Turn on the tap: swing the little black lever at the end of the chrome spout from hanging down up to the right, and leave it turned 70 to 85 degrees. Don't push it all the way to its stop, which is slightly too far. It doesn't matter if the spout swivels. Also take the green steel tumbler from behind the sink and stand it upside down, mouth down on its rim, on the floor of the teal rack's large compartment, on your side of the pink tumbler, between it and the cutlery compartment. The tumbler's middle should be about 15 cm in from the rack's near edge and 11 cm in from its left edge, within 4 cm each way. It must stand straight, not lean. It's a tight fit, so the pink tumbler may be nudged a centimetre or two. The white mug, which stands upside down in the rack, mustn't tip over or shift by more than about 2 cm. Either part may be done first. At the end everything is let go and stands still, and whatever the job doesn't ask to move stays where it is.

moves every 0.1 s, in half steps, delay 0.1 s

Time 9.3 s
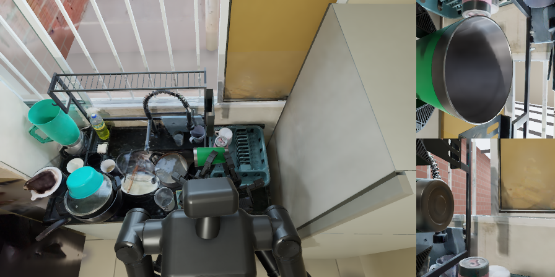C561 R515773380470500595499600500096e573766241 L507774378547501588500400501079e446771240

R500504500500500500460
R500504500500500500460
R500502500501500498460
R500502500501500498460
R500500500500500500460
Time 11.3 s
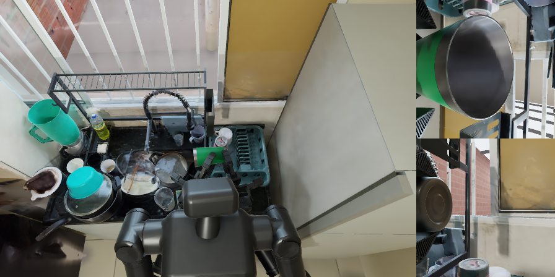C561 R515773380470500595499600500073e573766242 L505773373547499588500400500100e441768236

Re524500514 L428506410500498507500e389446432
R504502501500502486490e528502519 L422508430501500527493
R507500505499502473490 L416512460502498543493
R514500507498504460490 L400506483507494551488
R519500511499506451490 L403508487506494552491
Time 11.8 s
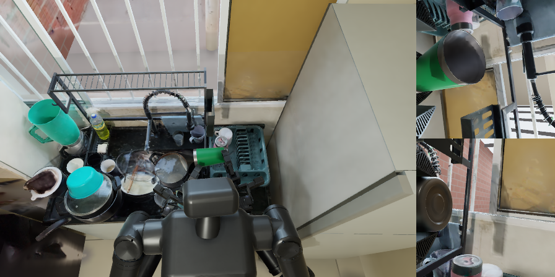C561 R516774380471506596514599498073e576767244 L486774361544507590521402497095e422758226

R519498511499506448490 L404504488506494552488
R517498511499506448490 L404504488506496552492
R515498513501506450490 L406506492504496551489
R514502515499506448490 L409510496506494552492
R513504516499506448490 L416512503506492552487e481470489
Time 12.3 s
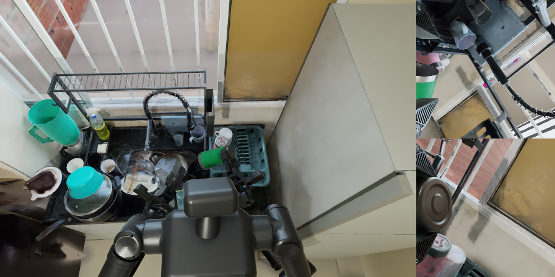C561 R520776383483519597559581494073e579768249 L461776359532521592563423495079e408748222

R512502518501506450490 L419516508504492551490e487482494
R511506520500506447490 L423516518505490549484
R509510523500506447490 L427518525505490549488
R508512524499506448490 L433524531502490550482
R508512524499504448490 L434522537504490551487
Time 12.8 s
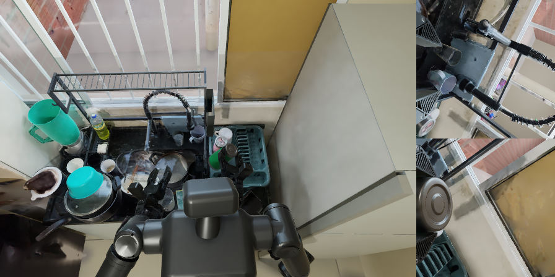C561 R524780387500526597590543488073e580771259 L441781363513528595591460500059e404745223

R505520528501504450490 L440520539506490548483
R504532529501506450490 L442520538505490547488e503534531
R499536526499504463490 L458516530504492534488
R494530523500502476490 L471508521504494522493
R498514513503502488490 L486506510502498511500
